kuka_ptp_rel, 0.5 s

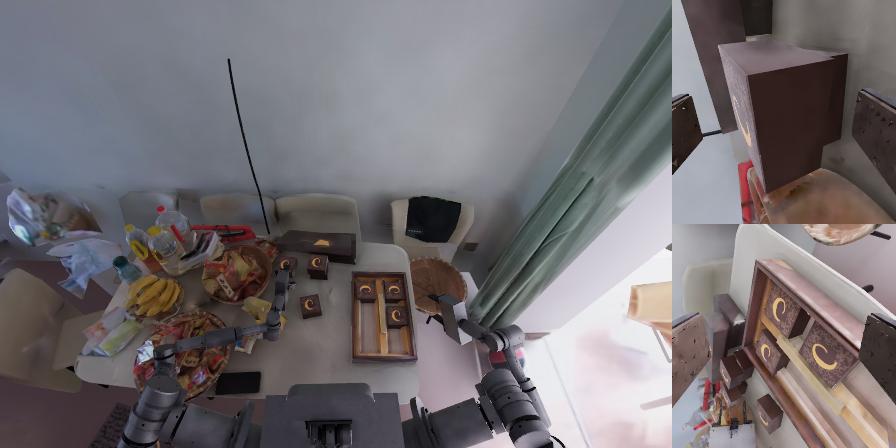R joints 75 -75 -69 -129 52 64 84, 413 -390 196, 71 28 -65, -60 -25 -76, 78. L joints 51 80 -29 -85 22 63 -1, 638 212 85, 90 -3 -43, -43 10 -90, 78. Camera -129 -16 1303, 66 0 -75, -2 -100 -1

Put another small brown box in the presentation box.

L: PTP_REL {A1 -1.53, A2 1.21, A3 -0.06, A4 4.01, A5 -0.81, A6 -1.50, A7 -0.60}
L: GRIP(78.0)
